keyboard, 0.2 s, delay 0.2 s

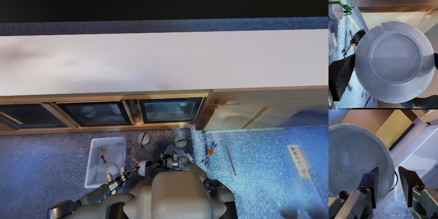R -132 1260 230, -99 -13 -9, -15 70 70, 27. L -165 1224 201, 84 0 54, 0 -100 0, 90. Camera 1508, 1 87 50, 100 -1 0

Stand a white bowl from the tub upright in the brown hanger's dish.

R> x1 L> x40
